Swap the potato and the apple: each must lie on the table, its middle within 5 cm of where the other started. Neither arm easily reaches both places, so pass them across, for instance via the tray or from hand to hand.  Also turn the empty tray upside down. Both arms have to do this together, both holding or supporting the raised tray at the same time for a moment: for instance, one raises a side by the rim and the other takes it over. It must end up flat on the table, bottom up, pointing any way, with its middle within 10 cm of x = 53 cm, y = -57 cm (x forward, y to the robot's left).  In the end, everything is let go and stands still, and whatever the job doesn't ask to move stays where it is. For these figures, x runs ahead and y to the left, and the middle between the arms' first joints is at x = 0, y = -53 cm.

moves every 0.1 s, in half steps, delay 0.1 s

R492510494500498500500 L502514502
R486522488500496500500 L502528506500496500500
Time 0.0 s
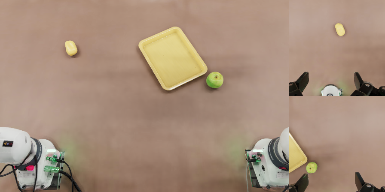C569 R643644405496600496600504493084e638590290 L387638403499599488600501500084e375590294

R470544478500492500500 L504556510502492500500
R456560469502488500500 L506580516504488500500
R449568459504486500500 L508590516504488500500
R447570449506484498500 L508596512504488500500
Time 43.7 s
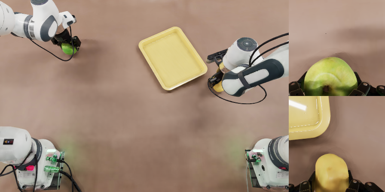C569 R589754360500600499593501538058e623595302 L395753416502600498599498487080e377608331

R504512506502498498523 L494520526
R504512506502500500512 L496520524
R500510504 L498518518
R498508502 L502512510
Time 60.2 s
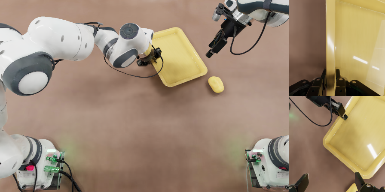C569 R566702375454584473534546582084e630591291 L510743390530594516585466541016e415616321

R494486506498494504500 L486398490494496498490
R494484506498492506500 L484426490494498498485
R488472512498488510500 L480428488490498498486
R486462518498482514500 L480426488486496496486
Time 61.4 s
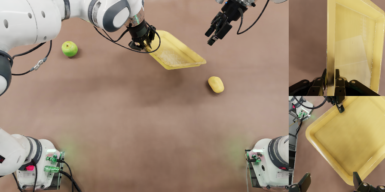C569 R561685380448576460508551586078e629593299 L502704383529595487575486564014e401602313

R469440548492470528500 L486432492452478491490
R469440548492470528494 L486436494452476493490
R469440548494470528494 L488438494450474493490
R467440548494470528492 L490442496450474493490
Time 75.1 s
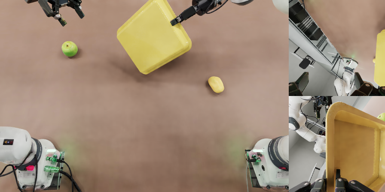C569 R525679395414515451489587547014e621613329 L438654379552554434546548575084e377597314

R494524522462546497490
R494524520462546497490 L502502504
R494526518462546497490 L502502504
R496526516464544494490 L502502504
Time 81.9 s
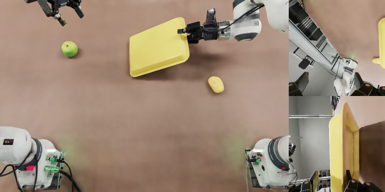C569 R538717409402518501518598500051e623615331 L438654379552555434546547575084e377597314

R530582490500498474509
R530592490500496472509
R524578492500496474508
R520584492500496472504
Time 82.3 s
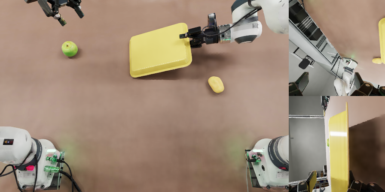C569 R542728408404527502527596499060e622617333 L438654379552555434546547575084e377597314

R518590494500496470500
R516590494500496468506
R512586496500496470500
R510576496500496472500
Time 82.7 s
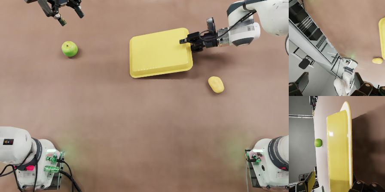C569 R544738407407537502537593499065e620619334 L438654379552555434546547575084e377597314

R508568498500496474500
R508556498500496478500
R508546500498496482500
R510532500498496486500
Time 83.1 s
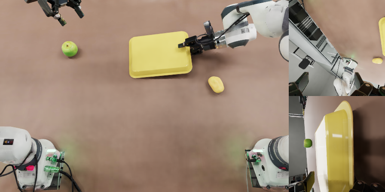C569 R544746407411545502545589500066e617621335 L438654379552555434546547575084e377597314

R512524500498496488500
R522518500498498488500
R532516498498498490500
R548516497498498490500
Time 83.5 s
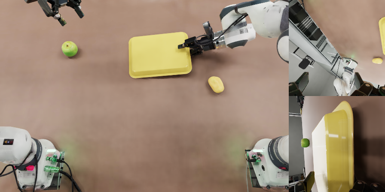C569 R545748407412547501547588500066e617622336 L438654379552555434546547575084e377597314

R562514495498498490500
R570512491496498492500
R574508487496496494500
R580498483496496496500
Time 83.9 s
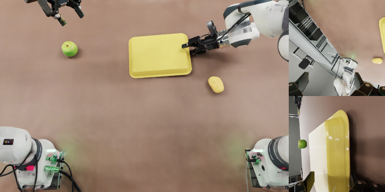C569 R551750409413549502549587500066e618622336 L438654379552555434546547575084e377597314

R584488483
R584452481
R580420477
R566380475498498496518
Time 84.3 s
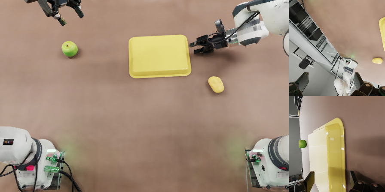C569 R561748410413548501548587500066e622620336 L438654379552555434546547575084e377597314

R550352471496498494518
R538356467496498494518
R530370466496498492506
R525418464494500492500
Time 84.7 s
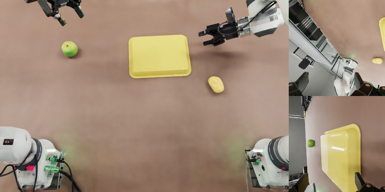C569 R567728411412548501548588502084e627611328 L438654379552555434546547575084e377597314

R522460466494500492500
R520494468494500494500
R518510472494498494500
R518514476494498492500
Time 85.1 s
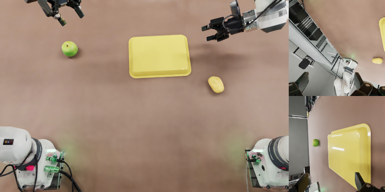C569 R568719410412548502548588502084e628605321 L438654379552555434546547575084e377597314

R518510480496498494500
R518510482496498494500
R518508482496498494500
R516506486496500494500
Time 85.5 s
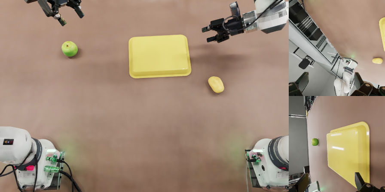C569 R568720409413548501548587501084e628605321 L438654379552555434546547575084e377597314

R510502490
R504498494
R500496498
hold
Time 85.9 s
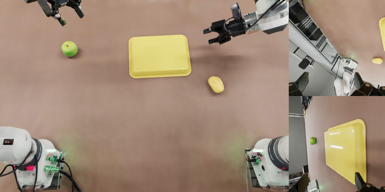C569 R570720407413550499550587500084e629604321 L438654379552555434546547575084e377597314

hold
hold
hold
hold
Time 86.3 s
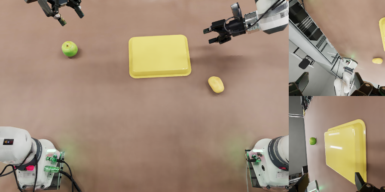C569 R570720407414550500550586500084e629604320 L438654379552555434546547575084e377597314

hold
hold
hold
hold
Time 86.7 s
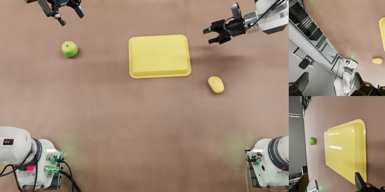C569 R570720407414551500551586500084e629604320 L438654379552555434546547575084e377597314

hold
hold
hold
hold
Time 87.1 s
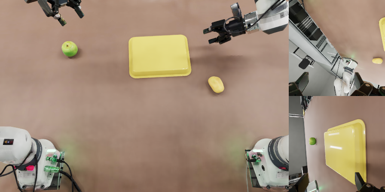C569 R570720407414551500551586500084e629604320 L438654379552555434546547575084e377597314

hold
hold
hold
hold
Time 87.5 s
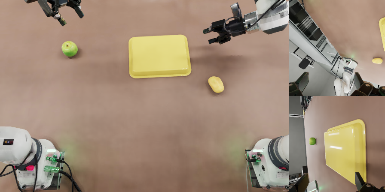C569 R570720407414551500551586500084e629604320 L438654379552555434546547575084e377597314

done
